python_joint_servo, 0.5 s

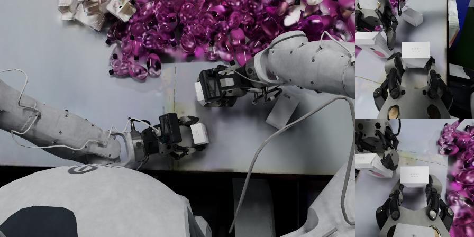R joints -3 -50 -48 -80 -54 -29 -36, 309 -92 38, -20 84 -51, 97 23 0, 60. L joints 14 -76 56 -101 14 29 34, 203 -75 37, 22 -89 -41, -97 -24 0, 60. Camera 154 -194 854, 11 21 -97, 2 -98 -21
right.servo_j([-0.053, -0.869, -0.833, -1.397, -0.939, -0.512, -0.635])
right.gripper.move(0.060)
left.servo_j([0.251, -1.322, 0.982, -1.756, 0.250, 0.512, 0.599])
left.gripper.move(0.060)

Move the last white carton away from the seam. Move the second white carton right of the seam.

right.servo_j([-0.069, -0.864, -0.807, -1.395, -0.946, -0.524, -0.616])
right.gripper.move(0.049)
left.servo_j([0.256, -1.329, 0.977, -1.747, 0.249, 0.509, 0.596])
left.gripper.move(0.050)
